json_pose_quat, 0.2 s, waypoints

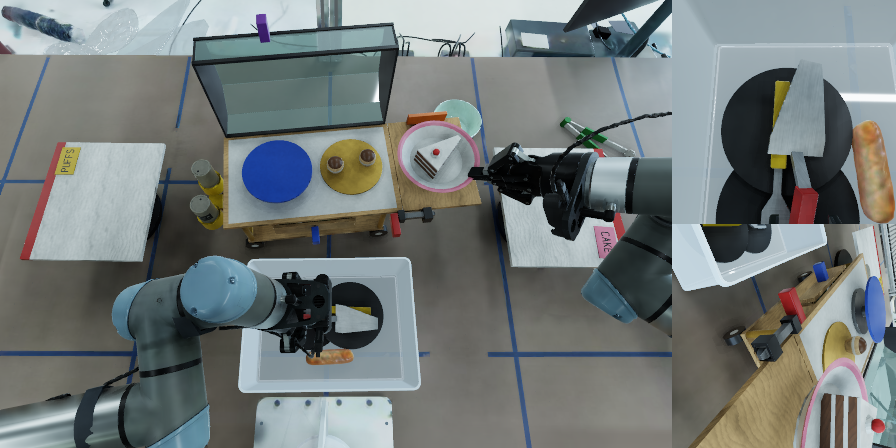R 483 -286 232, 41 65 -64, 34 54 77, 4. L 261 29 86, 0 -28 -96, -100 1 -1, 36. Camera 177 -26 811, 35 -1 -94, -2 -100 0
{"right": {"position": [0.483, -0.286, 0.232], "rotation": [0.118, 0.250, 0.869, 0.410], "gripper": 0.004}, "left": {"position": [0.261, 0.029, 0.086], "rotation": [0.097, 0.695, -0.705, 0.100], "gripper": 0.036}}

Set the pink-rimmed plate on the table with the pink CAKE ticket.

{"right": {"position": [0.484, -0.286, 0.236], "rotation": [0.120, 0.249, 0.867, 0.413], "gripper": 0.000}, "left": {"position": [0.262, 0.030, 0.088], "rotation": [0.097, 0.695, -0.706, 0.098]}}
